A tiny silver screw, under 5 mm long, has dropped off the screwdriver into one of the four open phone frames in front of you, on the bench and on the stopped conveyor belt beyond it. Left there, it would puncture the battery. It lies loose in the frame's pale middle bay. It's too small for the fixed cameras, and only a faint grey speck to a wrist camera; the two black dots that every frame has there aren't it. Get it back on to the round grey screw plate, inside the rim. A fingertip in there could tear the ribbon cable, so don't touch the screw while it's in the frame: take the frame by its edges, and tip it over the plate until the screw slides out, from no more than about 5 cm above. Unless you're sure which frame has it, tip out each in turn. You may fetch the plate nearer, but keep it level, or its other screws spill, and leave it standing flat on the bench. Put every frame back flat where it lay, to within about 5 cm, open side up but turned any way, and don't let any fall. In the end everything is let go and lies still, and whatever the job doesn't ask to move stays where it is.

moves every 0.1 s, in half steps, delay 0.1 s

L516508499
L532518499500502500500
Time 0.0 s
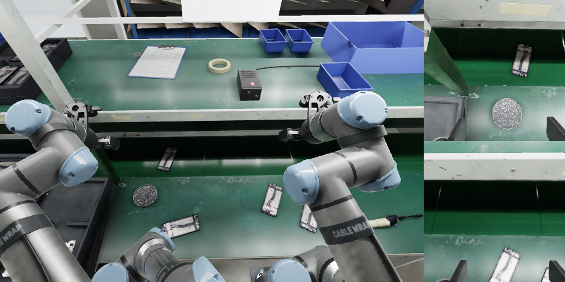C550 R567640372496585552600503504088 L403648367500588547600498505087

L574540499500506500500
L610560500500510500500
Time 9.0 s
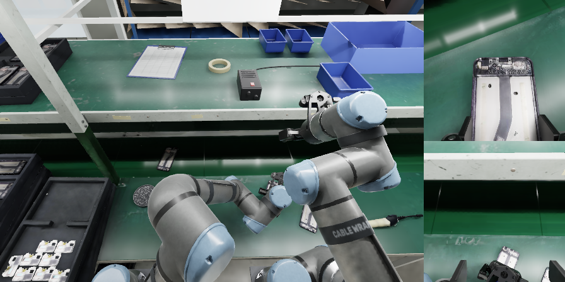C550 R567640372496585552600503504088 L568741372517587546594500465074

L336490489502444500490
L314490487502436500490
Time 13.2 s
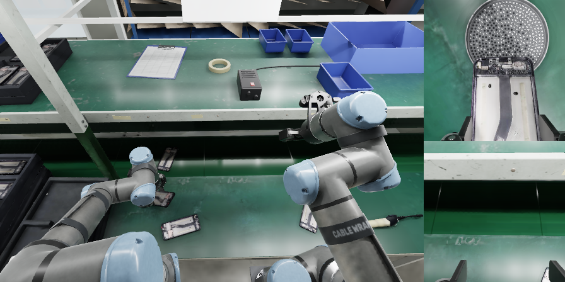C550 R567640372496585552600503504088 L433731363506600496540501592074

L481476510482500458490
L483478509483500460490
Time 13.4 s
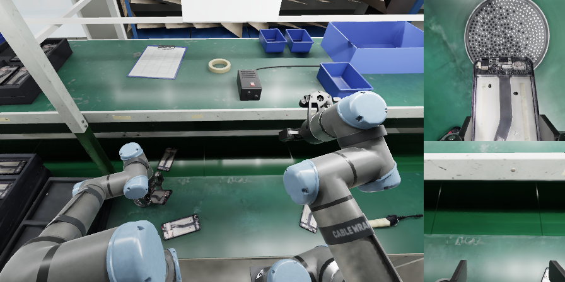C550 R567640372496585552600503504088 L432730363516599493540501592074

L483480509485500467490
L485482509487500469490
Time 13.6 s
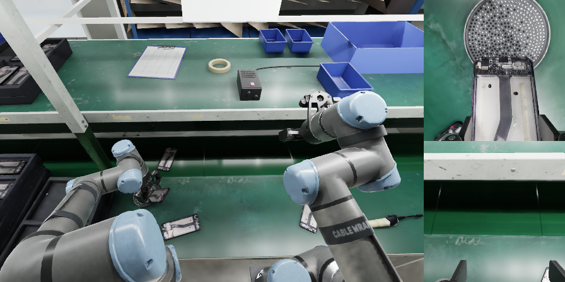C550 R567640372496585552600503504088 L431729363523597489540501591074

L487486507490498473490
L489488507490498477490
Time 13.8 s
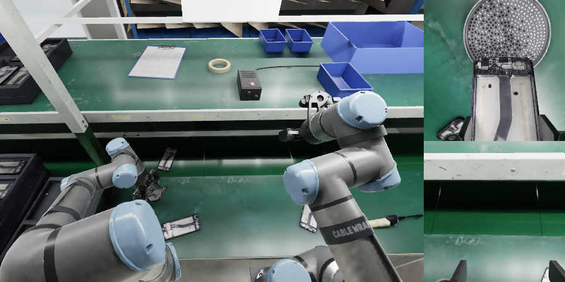C550 R567640372496585552600503504088 L430728364529595487540501591074

L491490505493498483490
L492492503493500485490
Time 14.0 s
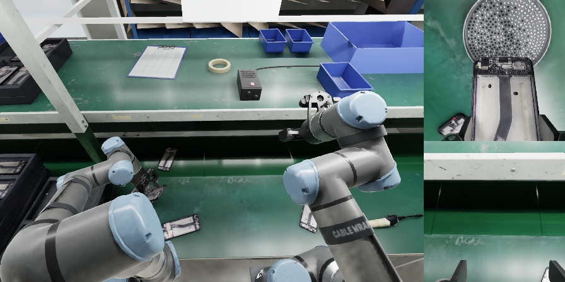C550 R567640372496585552600503504088 L430727364533593485540500592074

L494494503497500492490
L496496502497500494490
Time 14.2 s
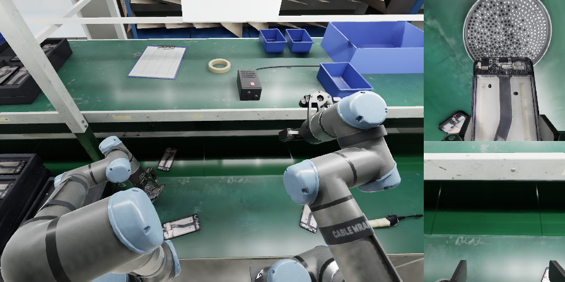C550 R567640372496585552600503504088 L429726364536592484540500592074

hold
hold
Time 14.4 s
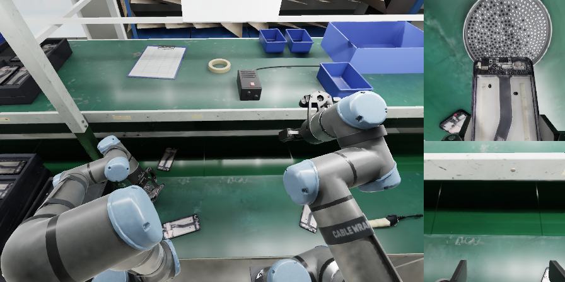C550 R567640372496585552600503504088 L429726364537592484540500592074

hold
hold
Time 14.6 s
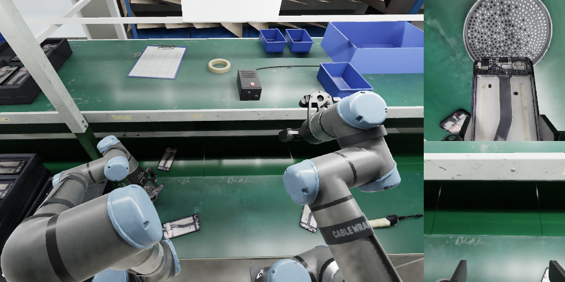C550 R567640372496585552600503504088 L429726364537591483540501592074

hold
hold
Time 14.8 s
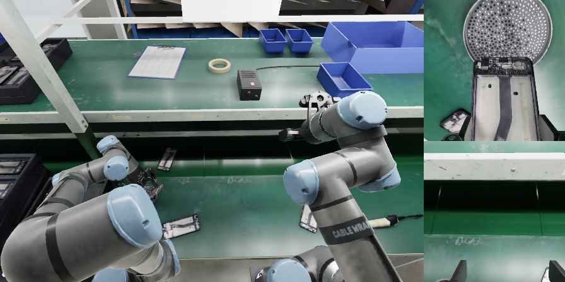C550 R567640372496585552600503504088 L429726364537591483540501592074

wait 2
L514502501503504506490
L526504502507508513490
L560510503514520525490
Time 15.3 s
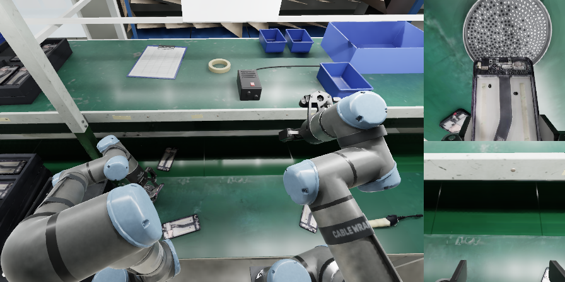C550 R567640372496585552600503504088 L429726365536592484540500591074

L588512504519528536490
L618516505528538547490
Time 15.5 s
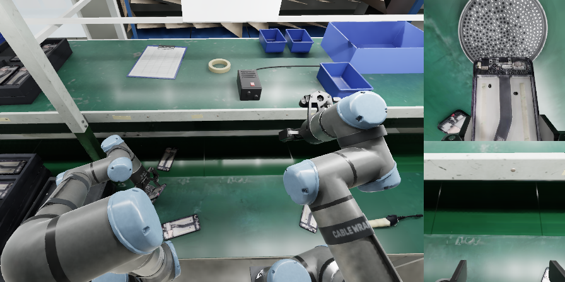C550 R567640372496585552600503504088 L433727365531594485544500590074

L638518506535544555490
L656518508539550556490
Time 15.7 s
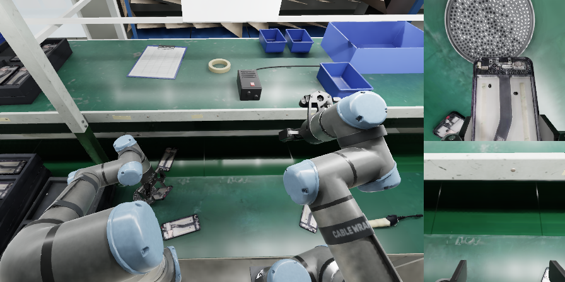C550 R567640372496585552600503504088 L440728366520597488551500586074

L666518509543552554490
L678518510542556546490
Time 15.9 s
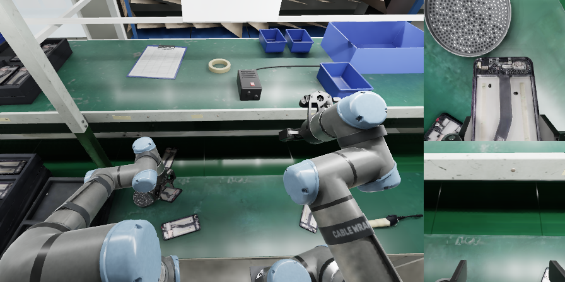C550 R567640372496585552600503504088 L449729366507600495560500580074

L688518509541558540490
L696518509537562531490
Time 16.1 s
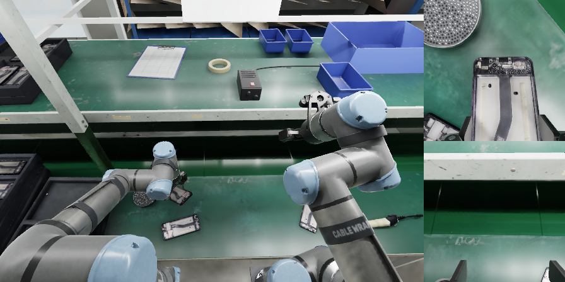C550 R567640372496585552600503504088 L460730367497600503569500572074

L704518508532562525490
L708518509528564519490
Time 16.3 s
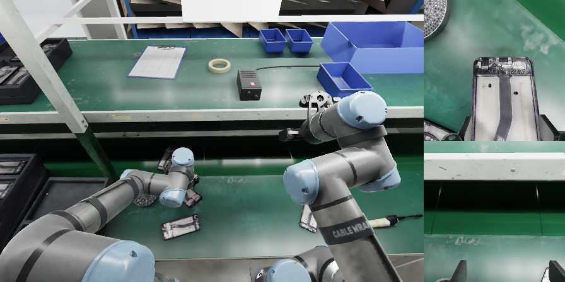C550 R567640372496585552600503504088 L471731368491599511578500563074

L712518509525566514490
L714520509523566510490
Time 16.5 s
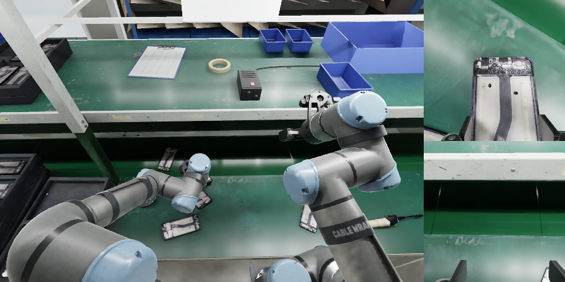C550 R567640372496585552600503504088 L484733368489598518586500552074

L714520507521566508490
L716520507522566506490
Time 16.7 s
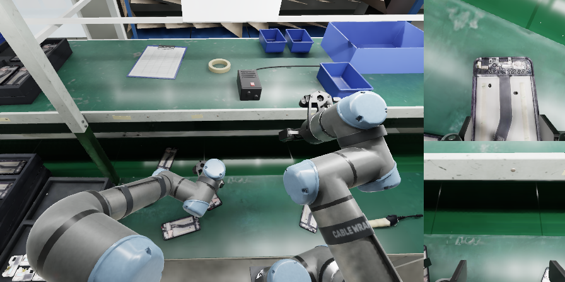C550 R567640372496585552600503504088 L496734369490597524592500539074

L716518507522566506490
L716518507522568504490
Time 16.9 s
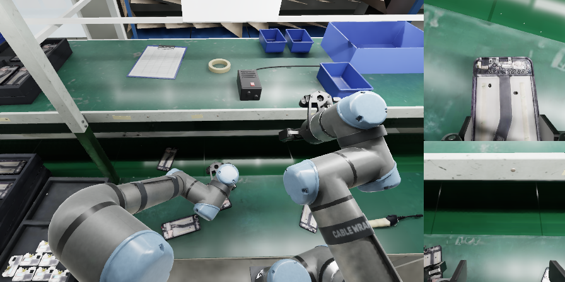C550 R567640372496585552600503504088 L509735370493595529596499527074

L716518507522568502490
L716518507522568500490
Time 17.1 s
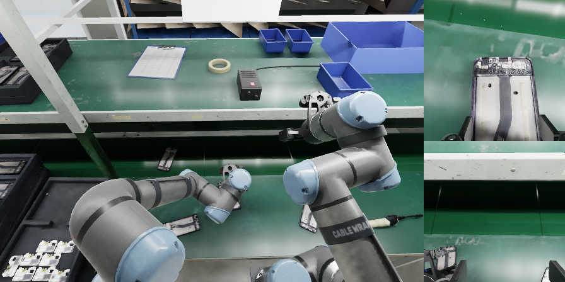C550 R567640372496585552600503504088 L522736371496594534599499513074

L716520507522566500490
L714522507520566498490
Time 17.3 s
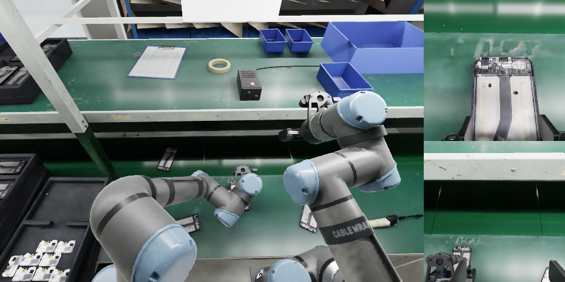C550 R567640372496585552600503504088 L535737371502592538600499499074

L714524507520566498490
L696532505518560496490
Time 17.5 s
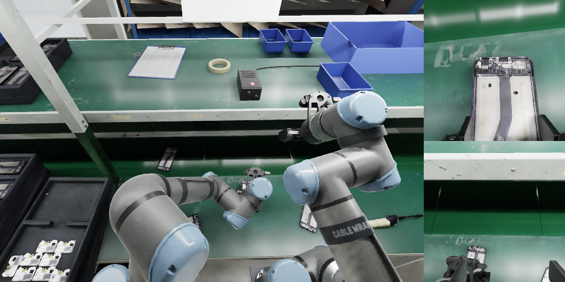C550 R567640372496585552600503504088 L547738372507591541599499485074

L680540504516556495490
L636548502512542495490
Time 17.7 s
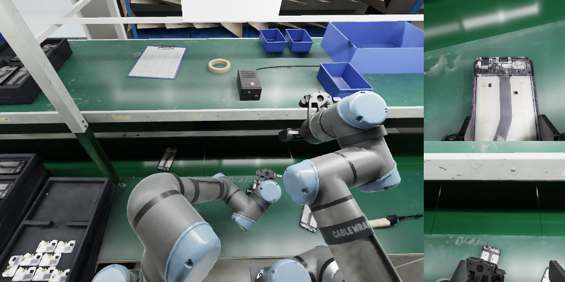C550 R567640372496585552600503504088 L559740372513589544596499473074

L598552501510532497490
L562548500506520499490
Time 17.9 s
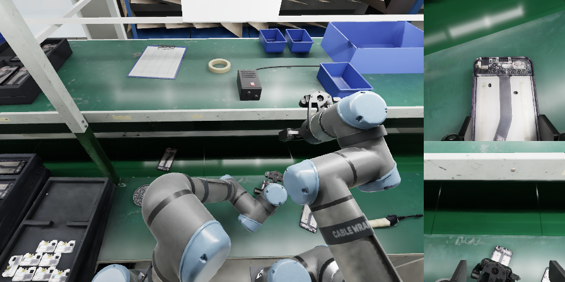C550 R567640372496585552600503504088 L567743373518588544593499464074

L534542499504512498490
L518528500502506500490
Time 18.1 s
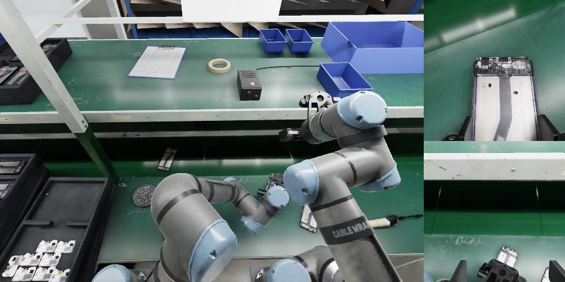C550 R567640372496585552600503504088 L570746373520587545592499461074

L510518499
L506510499
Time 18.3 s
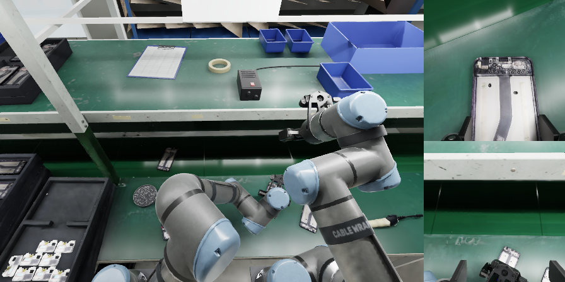C550 R567640372496585552600503504088 L571748373520587545592499460074

L504504498
hold
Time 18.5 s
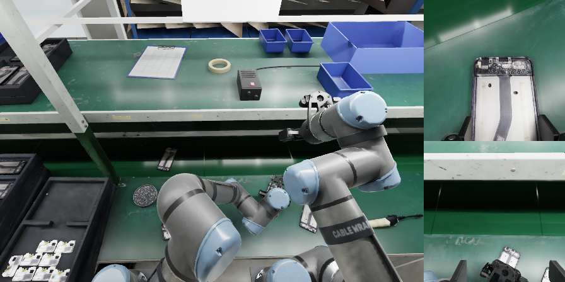C550 R567640372496585552600503504088 L572748373520587545592499460074

hold
L500500498500500500514
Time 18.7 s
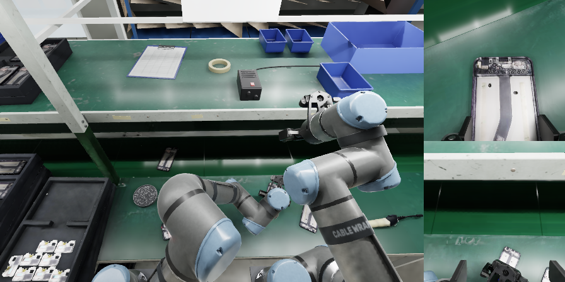C550 R567640372496585552600503504088 L572748373520587545592499460074

L500500498500500500514
L500492498500500500514
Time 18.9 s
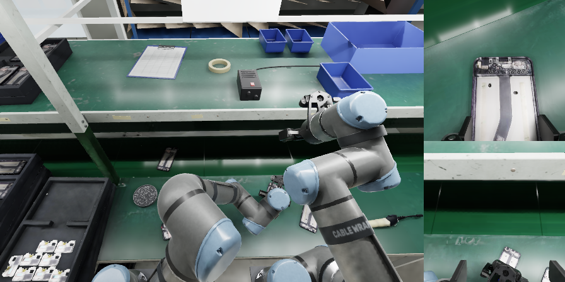C550 R567640372496585552600503504088 L572748373520587545592499460074

L500484500500500500514
L498466498500500500508
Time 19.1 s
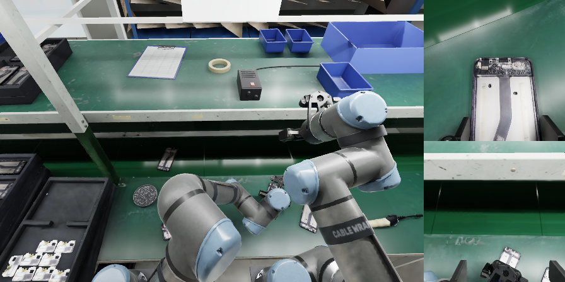C550 R567640372496585552600503504088 L572748373520587545592499460087

L498450498
L495428490
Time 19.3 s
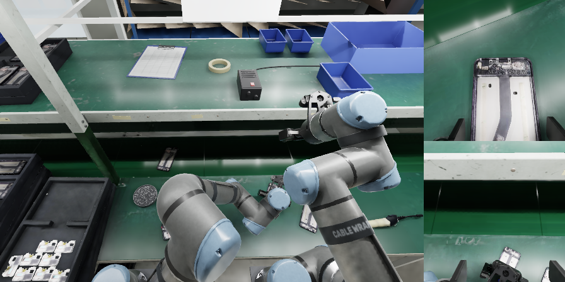C550 R567640372496585552600503504088 L572746372520587545592499460087

L490412479
L485404467
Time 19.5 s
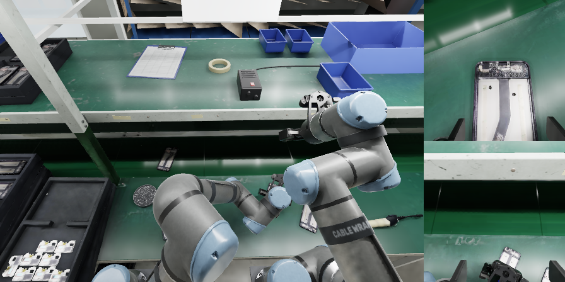C550 R567640372496585552600503504088 L572742372520587545591499460087

L478402454
L480416456
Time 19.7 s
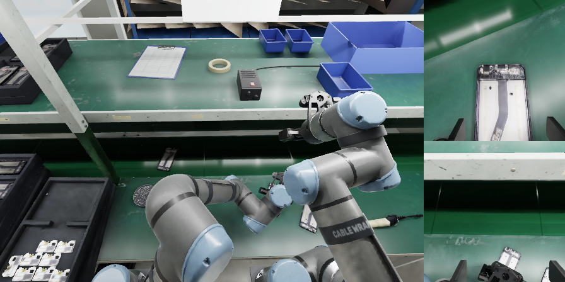C550 R567640372496585552600503504088 L571736370520587545591499460087

L481430460
L486452473
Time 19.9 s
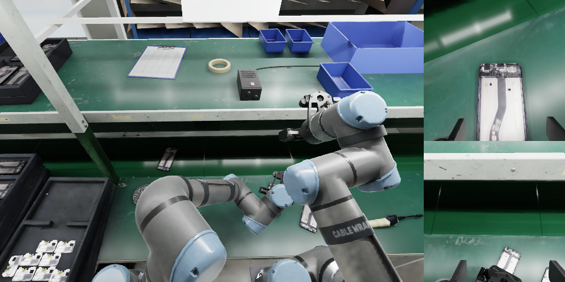C550 R567640372496585552600503504088 L570731367520587545591499460087

L490470481
L493484489
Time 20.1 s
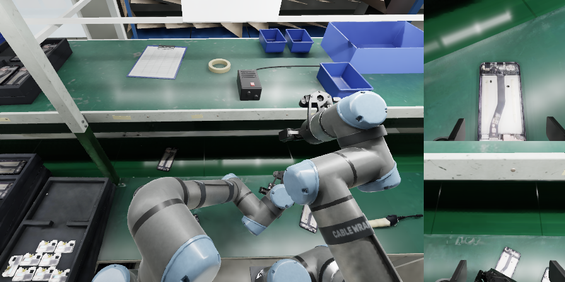C550 R567640372496585552600503504088 L569729365520587545591499460087

L497492494
L498496498
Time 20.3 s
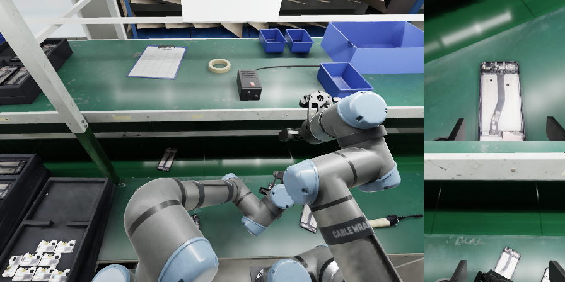C550 R567640372496585552600503504088 L569728365520587545591499460087

hold
hold
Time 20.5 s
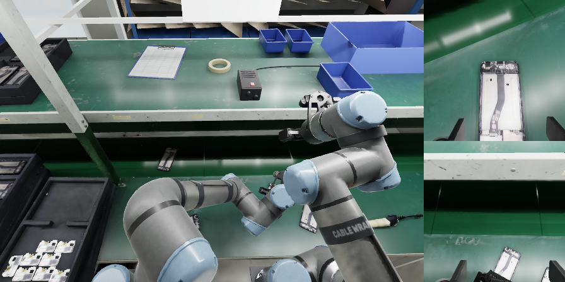C550 R567640372496585552600503504088 L569728365520587545591499460087

hold
hold
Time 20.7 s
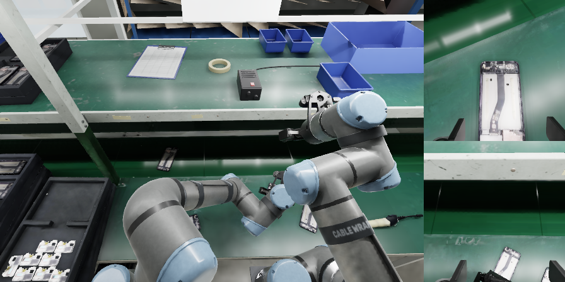C550 R567640372496585552600503504088 L568728365520587545592499460087

hold
hold
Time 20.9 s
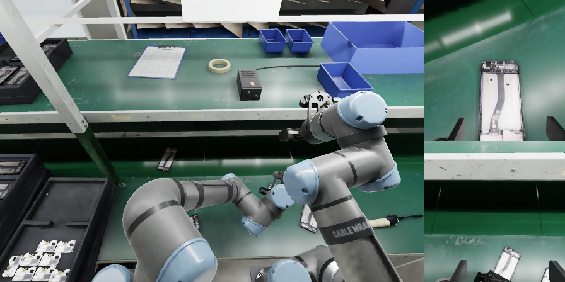C550 R567640372496585552600503504088 L568728365520587545592499460087

hold
hold
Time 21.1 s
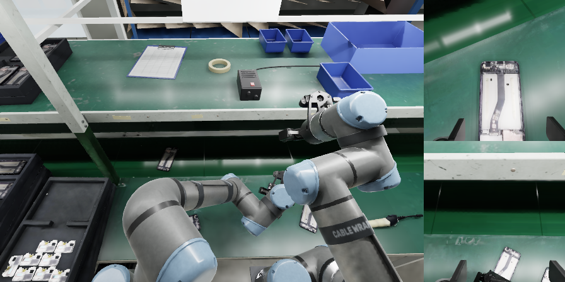C550 R567640372496585552600503504088 L568728365520587545592499460087

hold
hold
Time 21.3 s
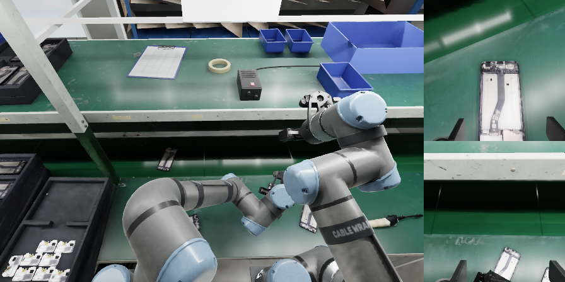C550 R567640372496585552600503504088 L568728365520587545592499460087

hold
hold
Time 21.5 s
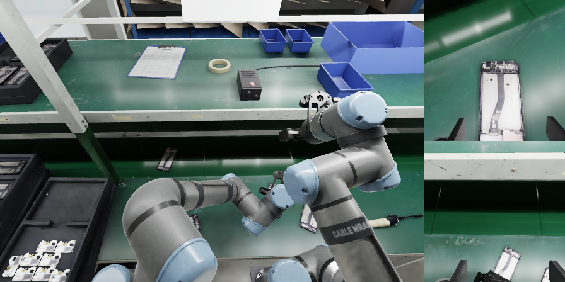C550 R567640372496585552600503504088 L568728365520587545592499460087

done
